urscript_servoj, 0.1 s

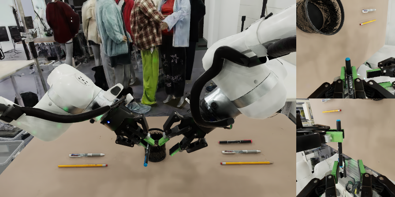R joints 10 -23 20 -150 72 129 -18, 350 -69 169, -1 74 -67, 0 -67 -74, 36. L joints -59 -4 22 -135 -64 140 16, 398 -11 144, -5 -72 -70, -6 -69 72, 10. Camera -140 -56 555, 90 6 -43, 4 -100 -6
servoj([0.1674, -0.4097, 0.3442, -2.6166, 1.2522, 2.2529, -0.3138]) # right
rq_move(141) # right
servoj([-1.0236, -0.0707, 0.3770, -2.3583, -1.1229, 2.4468, 0.2830]) # left
rq_move(222) # left

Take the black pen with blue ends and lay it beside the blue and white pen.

servoj([0.1410, -0.4860, 0.2896, -2.6306, 1.1780, 2.1667, -0.2766]) # right
servoj([-0.9687, -0.0138, 0.4238, -2.2671, -0.9272, 2.2679, 0.2941]) # left
rq_move(255) # left
